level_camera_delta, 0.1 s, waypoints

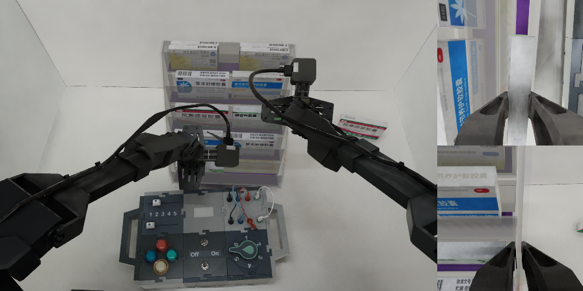R 169 635 467, 3 71 70, 100 -1 -4, 4. L -55 736 365, 15 95 29, -6 30 -95, 17. Camera 862, 0 87 50, 100 0 0

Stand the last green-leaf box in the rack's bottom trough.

R501505497498501500497 L496511504500498501495
